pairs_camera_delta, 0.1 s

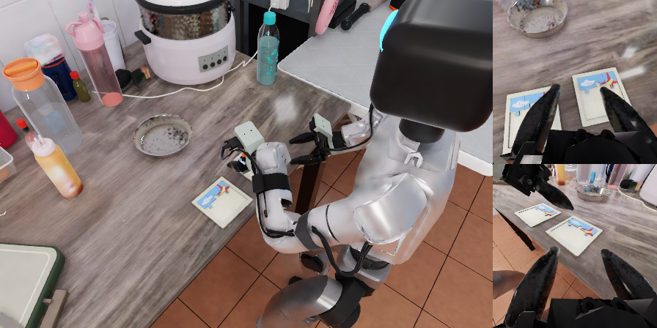R 127 -35 922, -92 23 30, 2 -78 63, 59. L -9 -13 886, -42 0 91, 81 -44 38, 59. Camera 741, 0 -63 -78

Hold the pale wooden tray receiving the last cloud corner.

done
